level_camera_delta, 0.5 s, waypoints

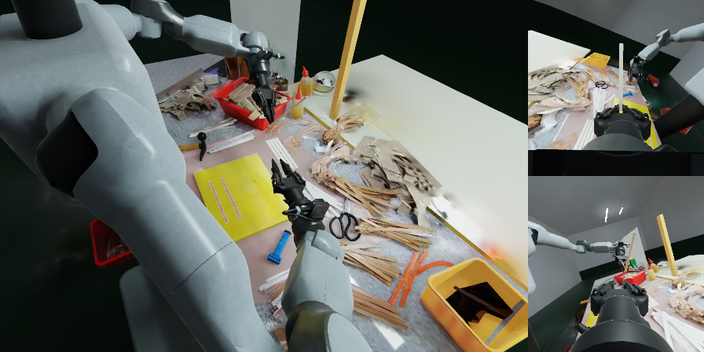R 39 565 570, -30 1 96, 92 29 28, 27. L 25 560 759, 24 53 -82, -83 -33 -45, 11. Camera 791, 0 74 67, 100 0 0

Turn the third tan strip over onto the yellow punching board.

R535453523532510525501 L524451427458491494489
